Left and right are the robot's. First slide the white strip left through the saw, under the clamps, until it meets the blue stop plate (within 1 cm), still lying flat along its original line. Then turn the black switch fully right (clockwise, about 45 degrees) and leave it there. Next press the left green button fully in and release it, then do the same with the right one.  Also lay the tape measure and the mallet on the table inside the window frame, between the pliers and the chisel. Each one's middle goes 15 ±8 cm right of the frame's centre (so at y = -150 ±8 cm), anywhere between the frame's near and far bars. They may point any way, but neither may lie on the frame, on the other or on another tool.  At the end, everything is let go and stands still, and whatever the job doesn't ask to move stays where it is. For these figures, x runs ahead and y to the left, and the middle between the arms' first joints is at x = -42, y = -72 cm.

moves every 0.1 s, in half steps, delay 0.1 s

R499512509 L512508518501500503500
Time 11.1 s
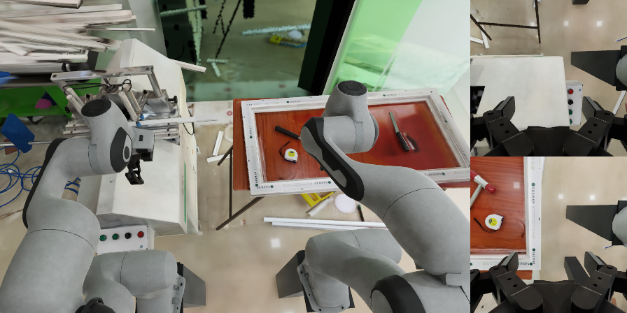C561 R568715365500600496511496401085e581627252 L417712351501600500509500400085e428627235

R498524518500504500500 L524516533499500504500
R498538528500506500500 L537524549498500506500
R498542532500506500500 L538524554498500506500
R498540532500506500500 L537522556500498507500
R496540531500508500500 L538522552500498507500
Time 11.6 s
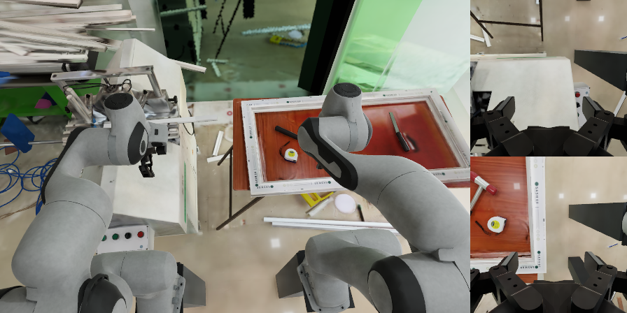C561 R568723371499600496507496400085e580624259 L425716361497600499508500400085e428624245

R497540534501508498500 L535522552500500507500
R497540534501506498500 L535522552500500507500
R498540532500506500500 L537522553499500509500
R498540532500506500500 L538524554497500508500
R499540533502506501500 L538522554498498506500
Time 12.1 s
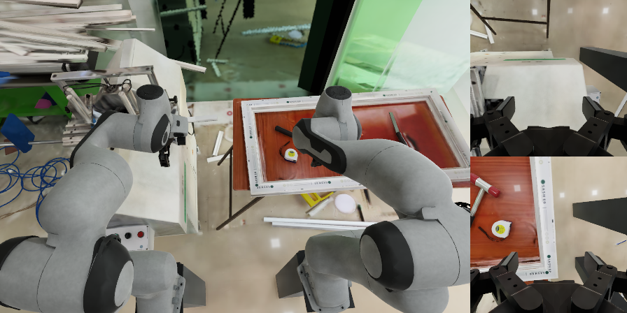C561 R567733379500600497501497400085e578620272 L435723374490599499508500400085e429620262

R497542534500506500500 L534522554500498507500
R498540532500506500500 L535522552501500510500
R497540534501506498500 L537524553499500509500
R498540532501508498500 L537524556498500506500
R496542531500506500500 L536524555500500507500
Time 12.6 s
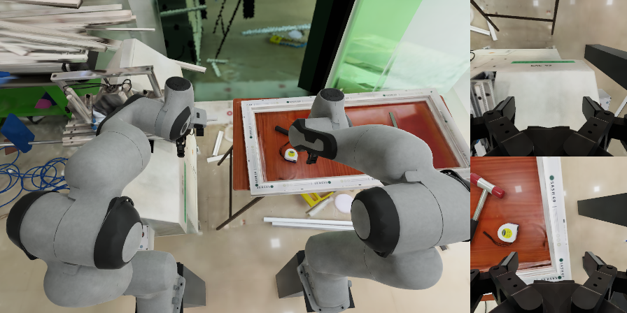C561 R566745387500600498494498400085e576620289 L445730389483599498509499400085e431621283

R498542535500506500500 L537522553500498507500
R498540535500506500500 L538522552499498509500
R498540532501506498500 L537522553497500508500
R498540532501506498500 L536522555499500509500
R498542532501506498500 L537522553500500507500
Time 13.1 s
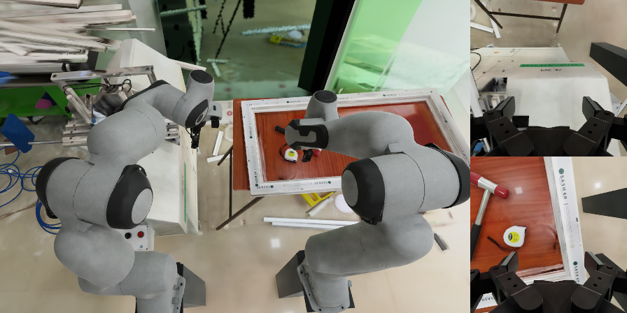C561 R565755395500600498489498401085e575622304 L455736402477597497509499400085e432626301

R499542533500506500500 L535522552499500509500
R499540533500506500500 L537522553499498509500
R498540532500508500500 L538522554499498509500
R497542534503508499500 L538522554500500507500
R498542532501506498500 L535522552498500506500
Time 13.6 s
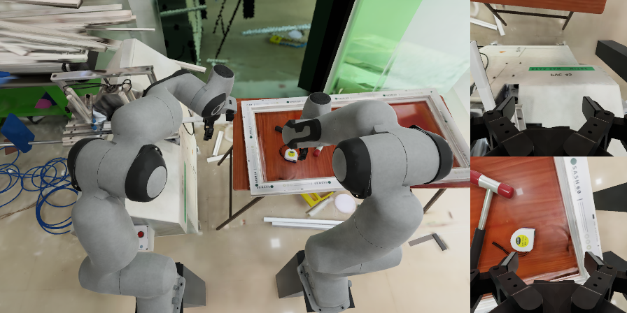C561 R565765403499600499483498402085e574625316 L464742414471596497509500400085e435634316

R498542532500506500500 L534522554500498507500
R497540534500506500500 L536522555499498509500
R497542534500506500500 L538524554499500509500
R496544531501506498500 L538524554499500509500
R497542534501506498500 L536522555499500509500
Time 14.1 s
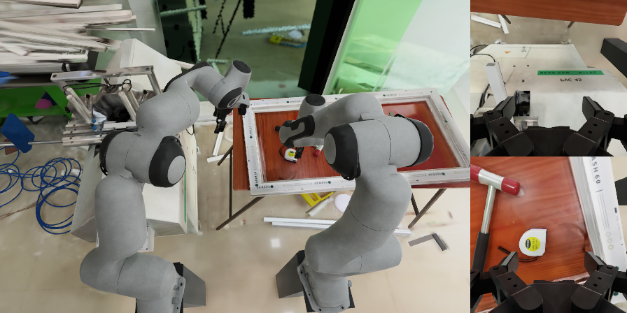C561 R564777411500600499476499403085e573632329 L475749429464593497509500400085e443649330

R499538531501506498500 L532518550498498506500
R501524520 L521510533
R499518516 L516508527499500504500
R498516513500502500500 L514508526
R499522516 L520512528499500504500
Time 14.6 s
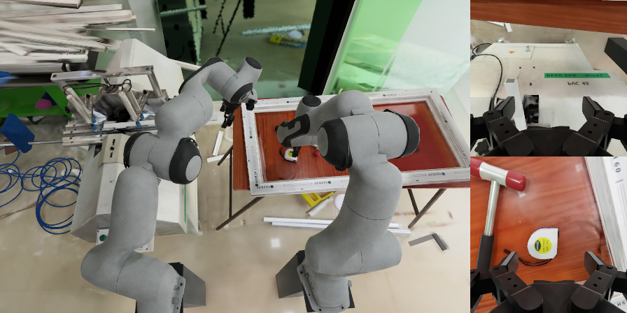C561 R564783416500600500473500404085e572637336 L481752437461592496510500401085e450663338

R500520514500504500500 L514512522
R501512510 L506504516499500504500
R500508507 L506502513
R499510504 L509504511
R498510506 L508506513
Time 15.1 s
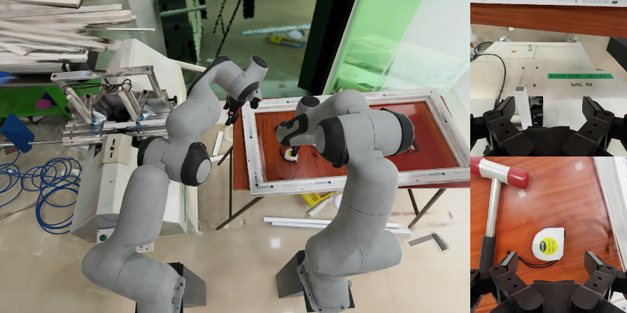C561 R564786418500600500472500404085e572640340 L484755441459591496510500401085e455673341

R500510507 L506504513
R500508507500502500500 L507504512501500503500
R499508504 L506504509
R498504503 L502502504
hold
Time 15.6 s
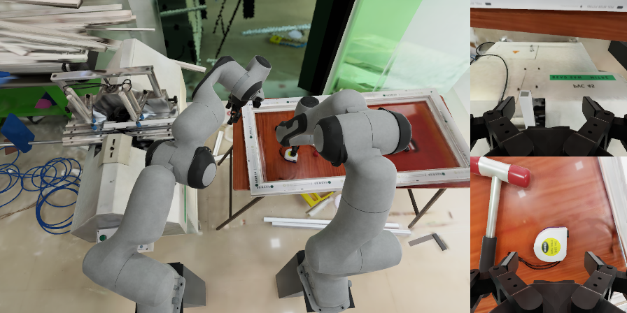C561 R564788419500600500471500404085e572641341 L486756443458590496510500401085e457679342

hold
hold
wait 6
R500516500 L497520501
R500530500500496500500 L496540499
R502546501 L492562502
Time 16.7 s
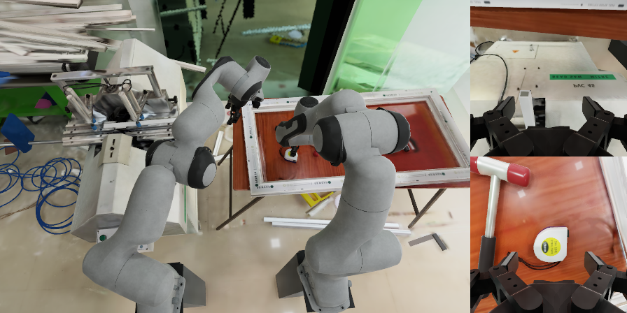C561 R563791419500600499472499404085e571643343 L485759443457590495510500401085e457680342

R502550501502494501500 L491568503
R501546503 L477558502
R501544503 L464548500
R499534502 L453526498
R499526502 L453508498
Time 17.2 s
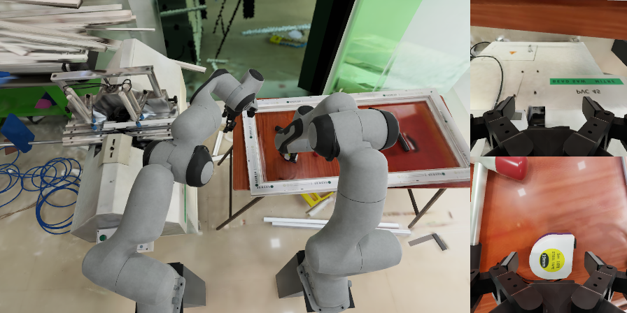C561 R564802419500600500474500403085e571650349 L478773443457590495510500401085e454680344

R499516502 L457498496
R499512502 L458498494
R499506502 L447502493
L438502495
R499498502500500500460 L434500494
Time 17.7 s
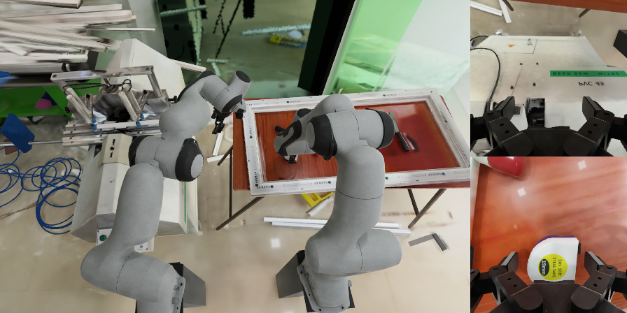C561 R564806420500600500474500403085e571653351 L465773442457590495511500401085e447671343

R500500500500500500460 L437502494
R498500499500500500460 L438502492
R500500500500500500460 L438500492
R500498500500500500460 L435500493
R501500498500500500460 L437500494
